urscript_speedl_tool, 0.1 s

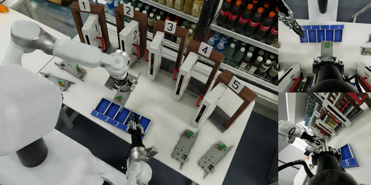R -28 1059 497, -11 11 99, 59 81 -2, 32. L -72 1068 656, 8 97 22, -87 -4 48, 68. Camera 1179, 0 86 51, 100 0 0

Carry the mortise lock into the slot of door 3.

speedl(in_tool([-0.022, -0.025, 0.027, 0.20, -0.07, 0.20]), a=5) # right
rq_move(163) # right
speedl(in_tool([0.015, -0.027, -0.025, 0.02, -0.06, 0.74]), a=5) # left
rq_move(179) # left
